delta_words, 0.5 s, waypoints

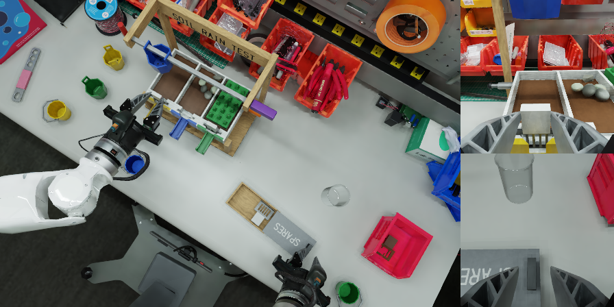R 194 844 -112, 41 76 50, 77 0 -64, 29. L -181 767 271, 48 31 82, 86 3 -51, 25. Camera 921, 0 98 18, 100 0 0

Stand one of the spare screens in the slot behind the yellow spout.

R left 3 away 2 tipnear 2 ccw 3 tipright 2 open 1 L down 4 near 1 tipnear 1 tipleft 1 open 12
